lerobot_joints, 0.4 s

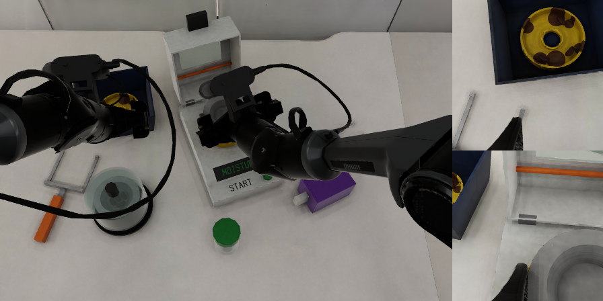R joints 39 120 -65 47 -20 -38, 421 15 102, 71 35 -62, 45 -89 1, 78. L joints -22 95 -50 34 24 -56, 368 205 141, 51 5 -86, 11 -99 1, 96. Camera 3 7 713, 49 1 -87, 1 -100 0
{"right_j1.pos": 38.8, "right_j2.pos": 120.4, "right_j3.pos": -64.6, "right_j4.pos": 46.6, "right_j5.pos": -20.3, "right_j6.pos": -38.4, "right_grip.pos": 78, "left_j1.pos": -21.7, "left_j2.pos": 95.4, "left_j3.pos": -50.3, "left_j4.pos": 33.8, "left_j5.pos": 23.6, "left_j6.pos": -56.3, "left_grip.pos": 97}

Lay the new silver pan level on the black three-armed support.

{"right_j1.pos": 38.5, "right_j2.pos": 121.6, "right_j3.pos": -64.3, "right_j4.pos": 40.8, "right_j5.pos": -21.5, "right_j6.pos": -32.8, "right_grip.pos": 72, "left_j1.pos": -21.7, "left_j2.pos": 95.4, "left_j3.pos": -50.3, "left_j4.pos": 33.8, "left_j5.pos": 23.6, "left_j6.pos": -56.3, "left_grip.pos": 97}
